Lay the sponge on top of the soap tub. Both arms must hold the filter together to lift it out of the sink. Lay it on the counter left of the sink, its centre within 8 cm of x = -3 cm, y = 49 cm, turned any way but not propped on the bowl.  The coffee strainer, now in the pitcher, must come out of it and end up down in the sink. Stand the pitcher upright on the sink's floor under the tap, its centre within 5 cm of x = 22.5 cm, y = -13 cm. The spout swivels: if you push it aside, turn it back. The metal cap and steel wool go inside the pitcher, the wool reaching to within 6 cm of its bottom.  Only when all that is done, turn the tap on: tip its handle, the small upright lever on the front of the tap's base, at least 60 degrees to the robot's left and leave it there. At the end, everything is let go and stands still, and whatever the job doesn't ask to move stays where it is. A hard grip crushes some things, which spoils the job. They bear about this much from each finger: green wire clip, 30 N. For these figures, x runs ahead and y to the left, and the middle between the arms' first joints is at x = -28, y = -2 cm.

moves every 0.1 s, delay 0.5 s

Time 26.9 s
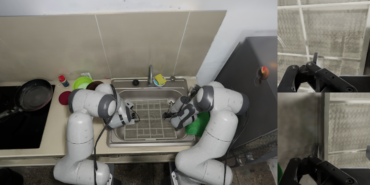C560 R560833374485599500401485500087e592670335 L479833373518598499402518499088e448669332

R500503499 L498504499
R500503499 L498504499
R500503499 L498504499
R497502499 L501503499
R494501499 L504501499
R492501499 L506501499
R491501499 L508501499
R490500499 L509501498
R488500499 L510500498
R488500498 L510500498
R488500498 L510500498
R490499498 L507498497
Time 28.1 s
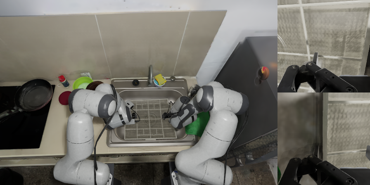C560 R559833374485599500401485500087e591670336 L479833373518598499402518500088e448669332

R491498498 L507497497
R491493498 L507492497
R491488498 L507487497
R494477498500500502488 L503477497499499500488
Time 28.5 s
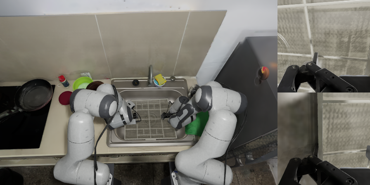C560 R558833375485599500401485499087e590670336 L481833373518598500402518501088e449670332

R497466498500500503488 L500466497499499500488
R499456498500500505478 L498456496499499498478
R498450496500498507488 L502449493498500495488
R502449493499498507478 L501446489498500493478
R500449491499497509488 L503445486498501491486
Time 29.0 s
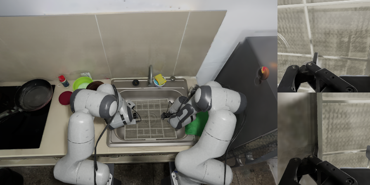C560 R558833375485599500401485499086e591670335 L481833373518598500402518501087e449669332

R501453489499497509480 L502447485498501490480
R499456488499497510490 L503450483498502489487
R499461487499497511484 L503453484498502488484
R497463486499497511493 L504456483498503488490
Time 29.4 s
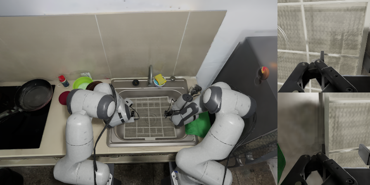C560 R560826377481598501402481501064e598666330 L477827376519598501402519499066e446665329

R497467486498497513487 L503460484499503487487
R495470487498497515494 L503463483499503486494
R495474488498496518488 L501466483499502484489
R494476490499496521493 L501469483499502482495
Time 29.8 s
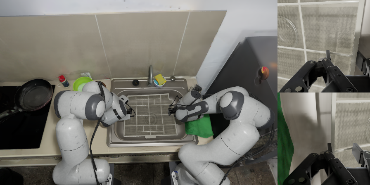C560 R563815378472596501404472502043e611662318 L475817377528596502404528498046e437658324

R493477491499497523491 L499472484499502481491
R492478494500497524500 L500474484499503480495
R492479497500497519500 L500478486499503486500
R491480498501497513500 L503481487499502492500
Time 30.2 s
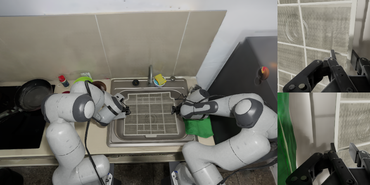C560 R566807377462592501408462502031e621662307 L474809377541591502409541498031e428654319

R492481498501497508479 L504483488499502497478
R495482497500496504479 L505484488498502499478
R495482494499496502480e494488492 L506483487498502499481
R494481493499496502486 L508482486498503500484
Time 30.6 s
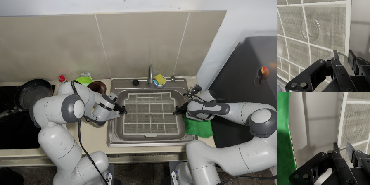C560 R567803375446584500416446502021e633669298 L473803376558582502418558499023e419653316

R494483492499497502487 L508484485498503500484
R494485491499497501487 L508486484497502500484
R494487490499497501490 L508488483497502500490
R495488490499497501490 L508490482497502500490
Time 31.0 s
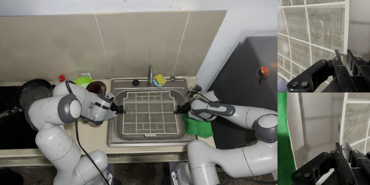C560 R567801376440580502420440501013e639673294 L472801376561579503421561499017e417652315

R495488489498497501490 L508490482497502500490
R495488489498497501490 L508490482497502500490
R500500500500500500490 L500500500500500500490
R500500500 L500500500
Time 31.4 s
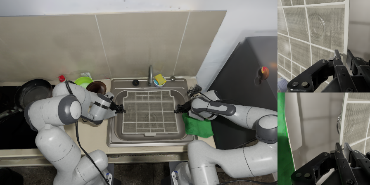C560 R566800377439579502421439501013e639673293 L472799377562579504421562500017e417651314

R499505500 L500501503
R498505500 L500502503
R498509500 L500502503
R497508501 L499502503
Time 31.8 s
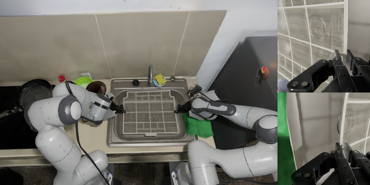C560 R567800377439579502421439501012e639673293 L472799376562578503422562499016e418651313

R496507502 L498502504
R495505503 L497502504
R494504503 L496502504
R494504503 L496502504
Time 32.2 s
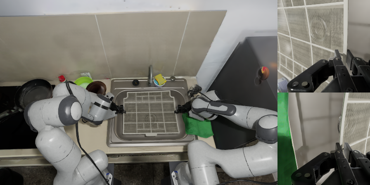C560 R567801377440580502420439502012e639673293 L472798375562578503422562498016e418650313

R494503503e501505505 L496502504
R493492497 L497491498
R500500500500500500490 L500500500500500500490
hold
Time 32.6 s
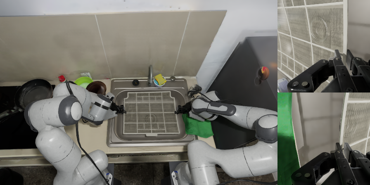C560 R568802376440580501420440502012e639673294 L473798375563578503422563498016e418650313

hold
hold
Re490490506
Re481481513
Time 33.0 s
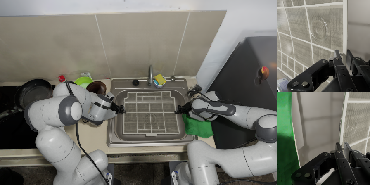C560 R568802376440580502420440502012e639673294 L473798375563578503422563499016e418650313

Re470472519
Re460464524
R501498500500498495490e453460525
R502498499500498495490 L502499500
R502498498500499496490 L503499500
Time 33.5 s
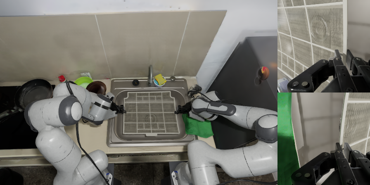C560 R568802376439579502421439503012e638673294 L473798376562578503422562499016e418650313

R502499496 L503499499
R502501494 L502499499
R500503495500501503490 L501499500
R499503497500501504490
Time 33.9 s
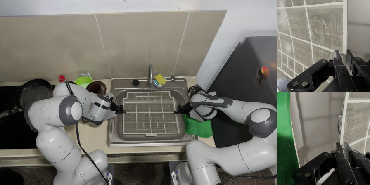C560 R567802377438578502422438503011e631667299 L472798376562578503422562499016e418650313

R497502499500501503490
R497500501500501503490 L498499501
R496500502 L498500501
R496499502 L498500501
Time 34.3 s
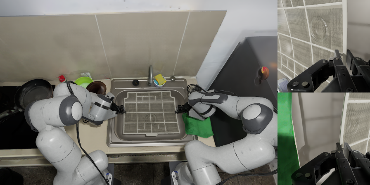C560 R568801376442582501418442502011e624661302 L473798375562578503422563499016e419650313

R497499503 L498500501
R497498503 L498500501
R498498503
R499498503
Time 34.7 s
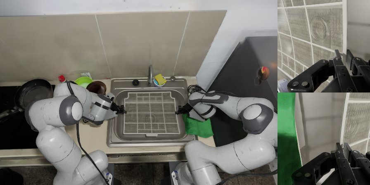C560 R569802375441581501419441502011e625661302 L473798375563578502422563499016e419650313

R499498503
R500498502
hold
hold
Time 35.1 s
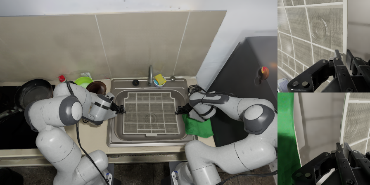C560 R568802375440580501420440503011e626662301 L473798375563578503422563499016e419650313

L501500499
L501500499
R499487493 L502490493
R498475487 L503479487
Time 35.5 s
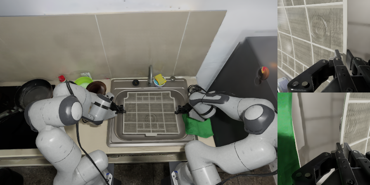C560 R568802376440580502420440503010e626662302 L473798376563578503422563499016e418650313

R496458477 L503462478
R495447466 L503449468
R489442458497498498490 L500441460
R484443453497497497490 L497438455
R475449452496496496491 L488440453501500503490
